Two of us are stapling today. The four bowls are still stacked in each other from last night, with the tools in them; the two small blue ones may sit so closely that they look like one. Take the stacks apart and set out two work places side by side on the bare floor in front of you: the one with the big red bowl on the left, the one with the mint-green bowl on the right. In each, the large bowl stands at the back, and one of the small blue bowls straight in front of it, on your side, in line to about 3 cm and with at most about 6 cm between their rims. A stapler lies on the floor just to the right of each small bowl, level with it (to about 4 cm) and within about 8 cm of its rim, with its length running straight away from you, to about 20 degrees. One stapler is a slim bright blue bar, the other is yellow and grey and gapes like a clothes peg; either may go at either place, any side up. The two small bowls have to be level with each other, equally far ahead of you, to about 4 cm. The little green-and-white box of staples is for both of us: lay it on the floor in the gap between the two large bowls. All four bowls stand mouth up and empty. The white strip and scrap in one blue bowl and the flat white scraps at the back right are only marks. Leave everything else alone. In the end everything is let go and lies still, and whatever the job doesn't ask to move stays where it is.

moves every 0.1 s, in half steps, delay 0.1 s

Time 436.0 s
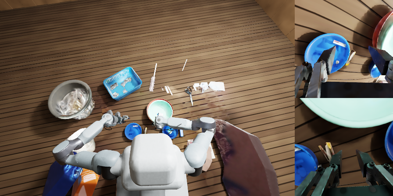C566 R514849324486599507596515475028e605740298 L448831337542589521576454545056e368723255

R562482522502516508500 L569512515501502498485
R561484520503516507500 L566512516
R561484520503518507500e550478451 L563514516
R561484520504518509500e549478448 L565512517
R563484521504516509500 L566512516
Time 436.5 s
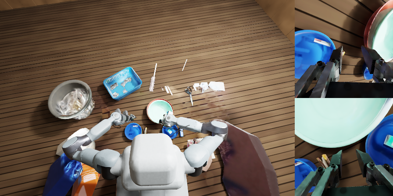C566 R530844331481597513589523461028e619733288 L465834341543588521576452545036e375734263

R563484521502516508500 L565512517
R560484521502516508500 L565514517
R564484522502516508500 L565514517
R561486520503516507500 L560512517
R541492514502510504500 L539508510
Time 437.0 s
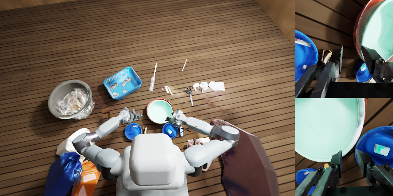C566 R545840336475595518581531450028e629725277 L481836345543588521576452545036e384744270

R530498512501510503500 L523508508e519520503
R529500514500510504500 L517508506500500500500e518520502
R537500516501510503500e511496476 L526504504
R530502512501508503500e509498478 L517504506
R517502506501506503500 L511502505
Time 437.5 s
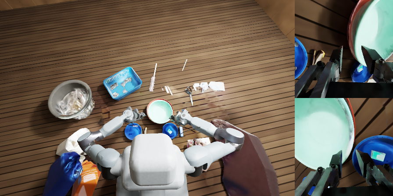C566 R553839340474594522575534444028e632722273 L488838346543588521576452544036e389748273

R511508505 L502502504
R508512505501504503500
R506514506
R504514505499504502500
R503514507499506502500
